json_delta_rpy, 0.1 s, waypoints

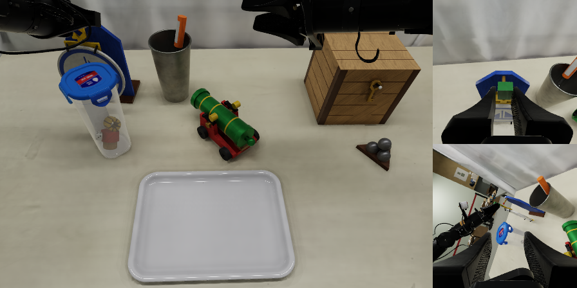R 417 -50 281, 39 88 -27, 34 -42 -84, 39. L 495 256 220, 82 -7 -57, -9 -100 0, 17. Camera 20 10 484, 63 -1 -78, 1 -100 2

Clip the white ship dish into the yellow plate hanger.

{"right": {"position": {"x": 0.7, "y": 0.1, "z": 0.4}, "rotation": {"roll": -0.4, "pitch": -0.4, "yaw": 0.2}, "grip": 0.41}, "left": {"position": {"x": 0.5, "y": -0.7, "z": 1.6}, "rotation": {"roll": -0.3, "pitch": 0.2, "yaw": 0.2}, "grip": 0.00}}
